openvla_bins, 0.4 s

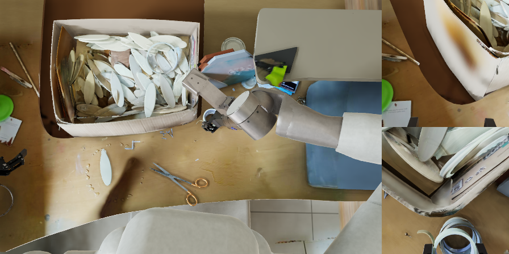R 58 -26 1029, -26 0 97, 65 -74 17, 45. L -447 51 950, 32 -60 74, 92 39 -9, 70. Camera 1080, 0 -23 -97

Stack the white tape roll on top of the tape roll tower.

132 125 134 128 128 128 124 128 128 128 128 128 128 255
